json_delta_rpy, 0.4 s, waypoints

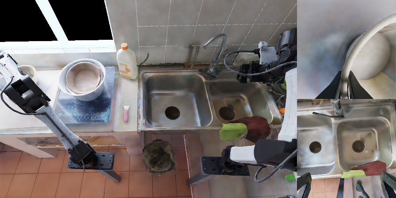R 276 -354 489, 48 0 -88, 1 -100 1, 98. L 359 731 265, 14 29 -95, 72 63 30, 10. Camera -157 31 1011, 52 2 -85, 4 -100 -1

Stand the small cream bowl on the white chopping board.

{"right": {"position": {"x": 0.0, "y": 0.0, "z": 0.1}}, "left": {"position": {"x": -0.4, "y": 1.5, "z": -2.8}, "rotation": {"roll": 0.7, "pitch": -0.8, "yaw": 0.2}, "grip": 0.00}}
